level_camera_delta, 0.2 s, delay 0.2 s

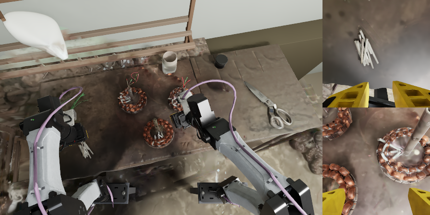R 83 724 290, -34 75 56, 87 3 48, 69. L -327 720 178, -2 100 8, 93 -1 36, 25. Camera 867, -1 92 39, 100 1 0

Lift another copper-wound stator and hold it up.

R535496552507517499501 L500500500500500500501
